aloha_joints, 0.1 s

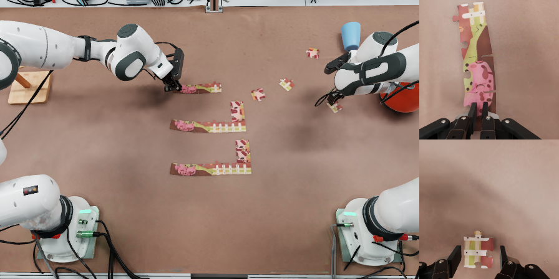R joints 3 16 0 -141 1 155 -29, 472 -496 31, -2 -1 -100, 55 -84 -1, 56. L joints 16 52 -46 -111 33 152 51, 540 159 16, -3 -37 -93, -100 9 0, 12. Camera -87 6 1038, 35 2 -94, 1 -100 -2
[0.274, 0.909, -0.809, -1.936, 0.568, 2.657, 0.882, 0.13, 0.057, 0.280, 0.008, -2.457, 0.010, 2.702, -0.513, 0.63]

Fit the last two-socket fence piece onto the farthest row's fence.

[0.268, 0.911, -0.800, -1.936, 0.574, 2.659, 0.881, 0.14, 0.053, 0.263, 0.008, -2.519, 0.030, 2.765, -0.501, 0.63]
